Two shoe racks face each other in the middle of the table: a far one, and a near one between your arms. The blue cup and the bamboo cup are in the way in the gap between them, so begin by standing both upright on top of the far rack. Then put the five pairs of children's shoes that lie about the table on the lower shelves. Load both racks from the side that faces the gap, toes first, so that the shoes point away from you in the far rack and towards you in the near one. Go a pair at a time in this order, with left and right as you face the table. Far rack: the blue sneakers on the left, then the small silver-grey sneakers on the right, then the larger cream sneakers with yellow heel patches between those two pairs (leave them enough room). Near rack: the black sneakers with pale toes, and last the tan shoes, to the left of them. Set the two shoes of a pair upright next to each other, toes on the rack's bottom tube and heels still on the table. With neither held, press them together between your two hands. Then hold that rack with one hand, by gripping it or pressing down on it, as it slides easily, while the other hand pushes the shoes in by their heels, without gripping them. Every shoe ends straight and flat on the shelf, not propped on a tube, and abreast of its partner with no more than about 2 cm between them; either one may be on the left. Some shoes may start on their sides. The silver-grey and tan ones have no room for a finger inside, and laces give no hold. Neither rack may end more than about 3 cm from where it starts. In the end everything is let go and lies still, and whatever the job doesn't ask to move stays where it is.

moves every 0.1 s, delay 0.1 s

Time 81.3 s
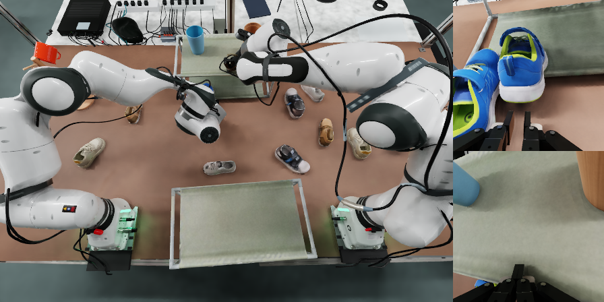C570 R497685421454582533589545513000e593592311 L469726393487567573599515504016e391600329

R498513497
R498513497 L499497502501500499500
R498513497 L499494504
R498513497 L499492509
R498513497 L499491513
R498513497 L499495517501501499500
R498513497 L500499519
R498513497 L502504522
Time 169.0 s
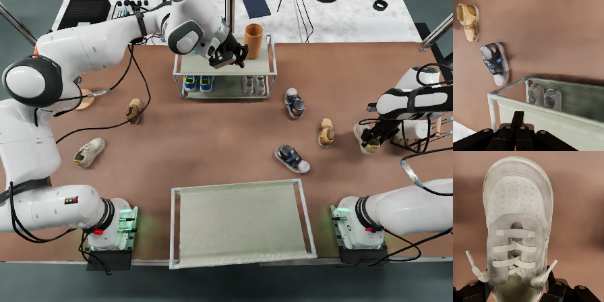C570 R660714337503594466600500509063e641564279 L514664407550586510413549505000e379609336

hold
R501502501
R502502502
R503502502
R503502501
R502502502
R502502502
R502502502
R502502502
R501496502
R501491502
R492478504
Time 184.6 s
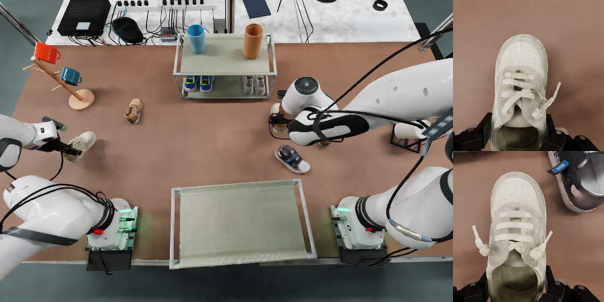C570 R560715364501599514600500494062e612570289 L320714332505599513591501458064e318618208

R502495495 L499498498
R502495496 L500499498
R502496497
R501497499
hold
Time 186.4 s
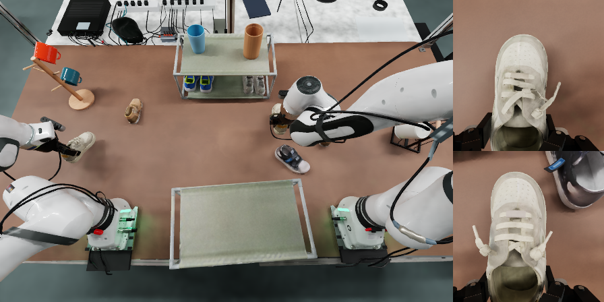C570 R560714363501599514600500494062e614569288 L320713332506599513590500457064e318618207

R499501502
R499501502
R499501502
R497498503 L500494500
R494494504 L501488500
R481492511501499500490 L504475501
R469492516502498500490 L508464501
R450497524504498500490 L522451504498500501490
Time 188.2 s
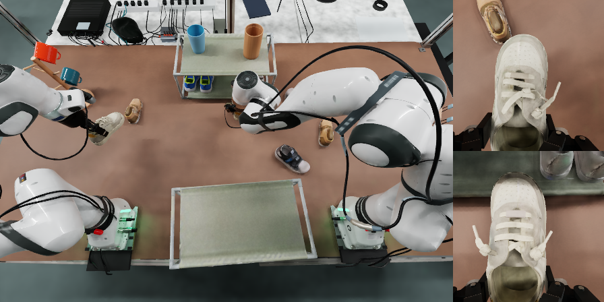C570 R509723388497597526600502502062e584593304 L374683343509599505590494456064e306606239

R493518518504502498490 L579502548496495507490
R498513514503502498490 L580508550497493506490
R500510512503502499490 L579512552499492507490
R500505510503502499490 L577516554501490507490
R501502509503502499490 L576518556503489508490
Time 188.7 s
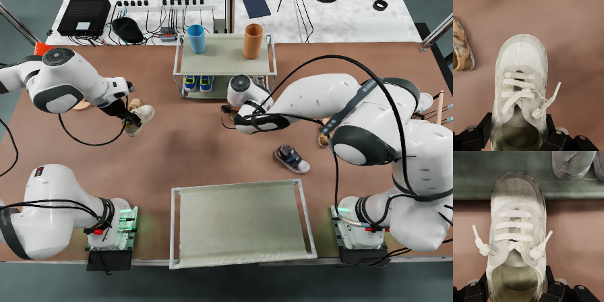C570 R508729390498597526600501502062e580600307 L403685353509600502591492460064e312591271

R501502509503502499490 L569519556505489508490
R501502509503502499490 L562518556506489508490
R501502509503502499490 L552514553508489507490
R501502509503502499490 L544510550509490506490
R501502508502502500490 L537507547510491505490
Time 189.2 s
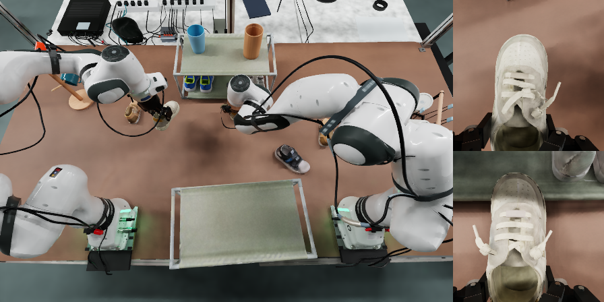C570 R508729391499596527600501502062e580600307 L427695364506600502595495470064e338578296

R501502505 L534506544509491505490
R501502504 L535506543510490504490
R501502503 L537507544511490503490
R501502501 L542510549514488502490
L544514554516487503490
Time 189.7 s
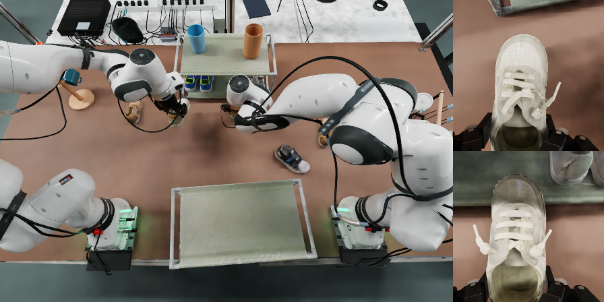C570 R508729393499596528600501500062e580601307 L441705373504600506598497481064e356579308

L542515554517487502490
L541515550517488500490
L535510541514491498490
L529505534511493497490
L521498528508496498490
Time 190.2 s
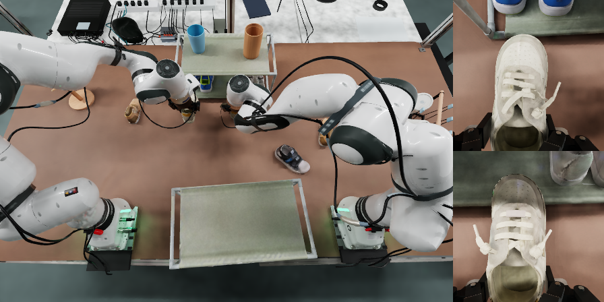C570 R508729393499596528600501500062e580601307 L450714383499598518600502494064e367583317

L516492526507497498490
L513488524507499499490
L512486523508499499490
L511486521508500499490
L512486520508500500490
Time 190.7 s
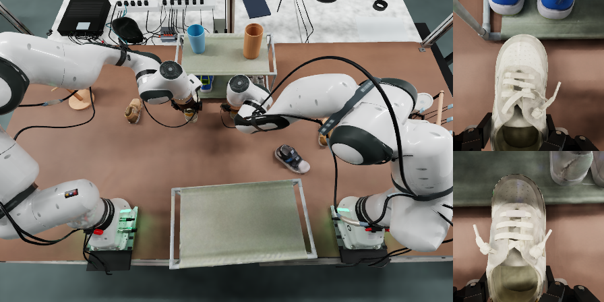C570 R508729393499596528600501500062e580601307 L452716385500598519600500497064e368586320

L510487517506500500490
L507491511504500500490
L502494506
L497497502
L495499500
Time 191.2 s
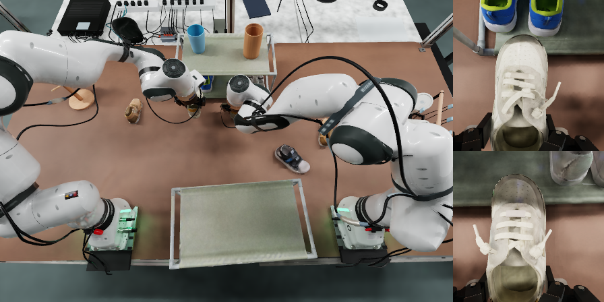C570 R508729393499596528600501500062e580601307 L456713389501597524600500497064e370586320

L495499499
L497498499
L498498498
L498498498
L498498498
L498499498
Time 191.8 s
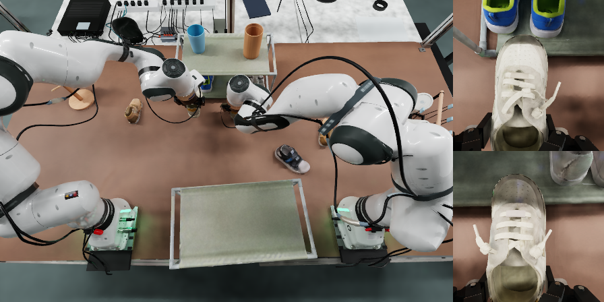C570 R508729393499596528600501500062e580601307 L455712390501597525600500497064e370586320

L498499497
L498500497e503496496
L499500497
L499500498
hold
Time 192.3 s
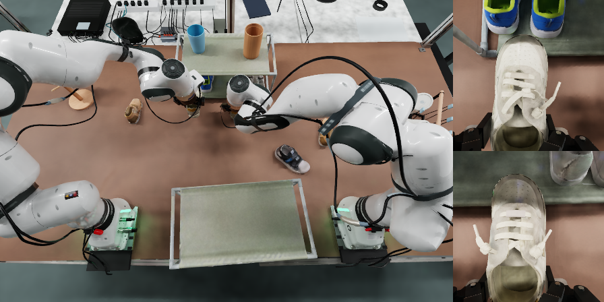C570 R508729393499596528600501500062e580601307 L455712390501597526600500496064e371585319

hold
hold
L502501499
L502501499
hold
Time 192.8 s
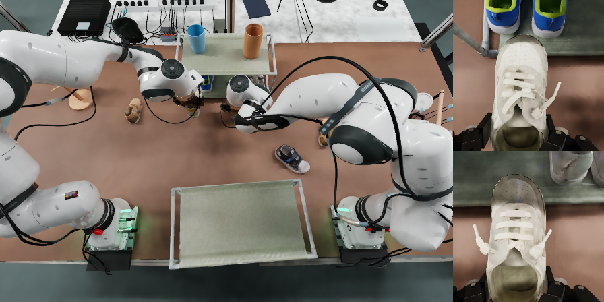C570 R508729393499596528600501500062e580601307 L454712389501597525600500497064e371585319

hold
hold
hold
hold
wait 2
R501501500500500500514
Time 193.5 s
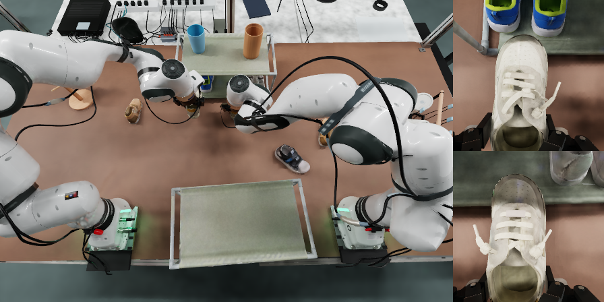C570 R508729393499596528600501500062e580601307 L454712389500597525600500497064e371584318

R501501500500500500511
R501501500500500500511
R500501500500500500506
R497498498
R495494496
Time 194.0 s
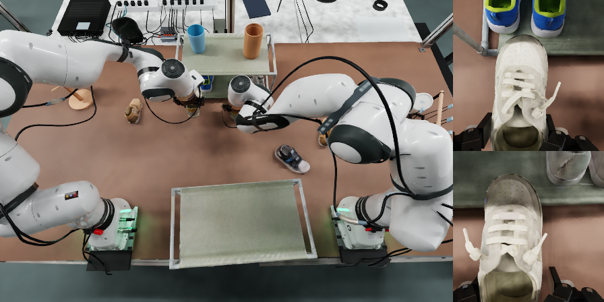C570 R509731394499596528600501499073e580602308 L455712389501597525600500497064e371584318

R495493496
R496494495
R499496495
R501497496
R503497497
